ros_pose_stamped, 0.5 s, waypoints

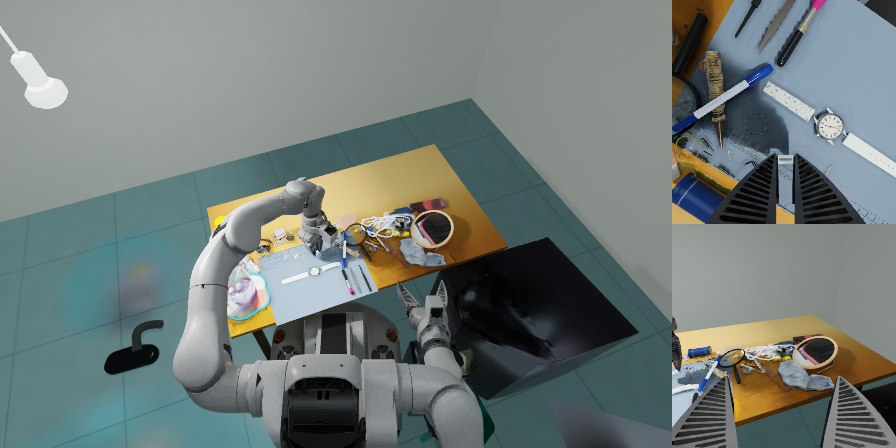R 368 -269 193, 92 0 -39, 0 -100 -1, 119. L 584 65 36, -1 0 -100, -80 60 0, 17. Camera -169 -34 1287, 57 2 -82, 0 -100 -2
right_pose: {position: {x: 0.3680, y: -0.2689, z: 0.1928}, orientation: {x: -0.834, y: 0.002, z: -0.552, w: 0.004}}
right_gripper: {position: 0.1192}
left_pose: {position: {x: 0.5841, y: 0.0647, z: 0.0360}, orientation: {x: 0.447, y: -0.895, z: -0.001, w: 0.003}}
left_gripper: {position: 0.0173}

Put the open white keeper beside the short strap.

left_pose: {position: {x: 0.5674, y: 0.0251, z: 0.0322}, orientation: {x: 0.353, y: -0.936, z: -0.001, w: 0.001}}
left_gripper: {position: 0.0129}
